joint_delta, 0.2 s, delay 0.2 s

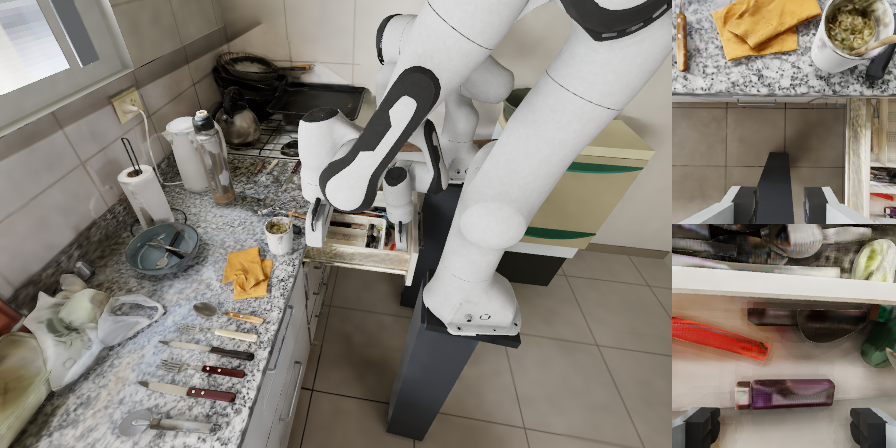R joints 50 50 3 -148 -23 183 115, 129 -46 -118, -20 -15 -97, 9 -99 14, 77. L joints -11 -16 9 -169 5 152 34, 329 285 164, 0 0 -100, 7 -100 0, 26. Camera 169 837 694, 17 -73 -67, -97 -23 0

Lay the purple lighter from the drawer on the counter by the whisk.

R516538495522516526506501 L500500500500500500500501
